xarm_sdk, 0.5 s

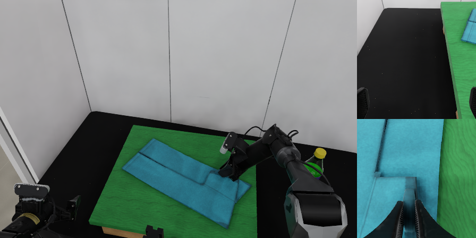R 328 -123 156, 4 60 -80, 97 -22 -12, 11. L 107 316 204, 86 7 -51, 6 -100 -2, 101. Camera -265 -93 877, 74 15 -66, 19 -98 0
right.set_servo_cartesian([327.7, -123.3, 156.4, -171.4, -36.0, 72.2])
right.set_gripper_position(94)
left.set_servo_cartesian([106.8, 316.3, 203.7, -177.7, -59.6, 1.7])
left.set_gripper_position(850)

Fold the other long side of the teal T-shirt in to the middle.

right.set_servo_cartesian([330.0, -125.7, 147.4, -169.8, -36.7, 71.7])
right.set_gripper_position(0)
left.set_servo_cartesian([106.9, 316.2, 203.8, -177.8, -59.6, 1.7])
